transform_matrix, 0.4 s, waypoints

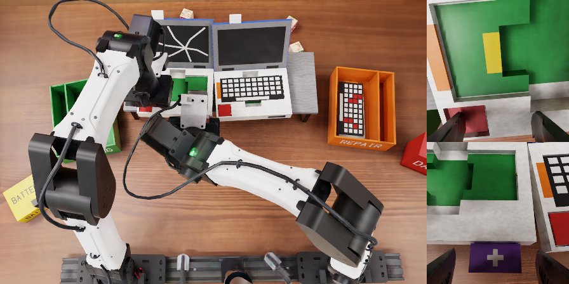R 330 75 129, 72 -3 -69, -4 -100 0, 62. L 377 172 126, 6 -5 -100, -14 -99 4, 54. Camera 24 27 902, 31 1 -95, -2 -100 -2
right matrix: 0.694 -0.044 0.719 0.330 -0.033 -0.999 -0.030 0.075 0.719 -0.003 -0.695 0.129; gripper: 0.062
left matrix: 0.988 -0.143 0.060 0.377 -0.140 -0.989 -0.052 0.172 0.066 0.043 -0.997 0.126; gripper: 0.054

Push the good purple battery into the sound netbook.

right matrix: 0.706 -0.047 0.706 0.331 -0.004 -0.998 -0.062 0.072 0.708 0.040 -0.705 0.107
left matrix: 0.989 -0.142 0.033 0.372 -0.140 -0.989 -0.043 0.173 0.039 0.038 -0.999 0.117
